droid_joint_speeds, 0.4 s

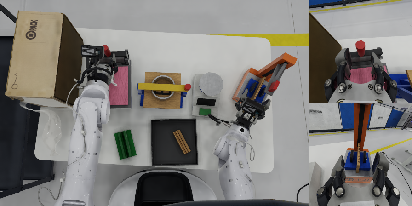R joints -68 -96 96 -64 -86 27 -30, 466 -360 111, 86 -52 -2, -51 -85 10, 79. L joints 49 -83 -80 -75 85 2 -24, 621 210 175, 90 -7 -42, -9 -100 -3, 54. Camera 300 40 983, 17 0 -99, -3 -100 0

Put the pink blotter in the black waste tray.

[-0.13, -0.04, -0.03, -0.14, -0.02, 0.02, 0.01, 0.30, -0.12, 0.04, 0.01, -0.10, 0.05, 0.02, -0.63, 0.18]
